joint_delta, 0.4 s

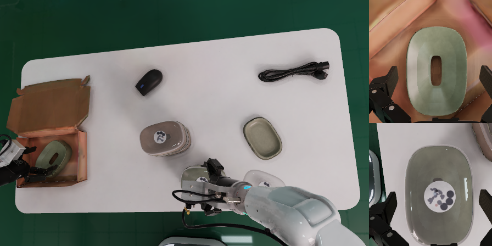R joints 86 -50 -66 71 -88 -69 24, 379 -127 91, 3 45 -89, 100 -6 0, 103. L joints -79 36 49 -41 91 64 -30, 451 423 59, 31 -22 -93, -57 -82 0, 103. Camera 456 -200 894, 13 16 -98, 2 -99 -16

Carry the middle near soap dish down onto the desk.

R479480499459499520467501 L500500500500500500500501
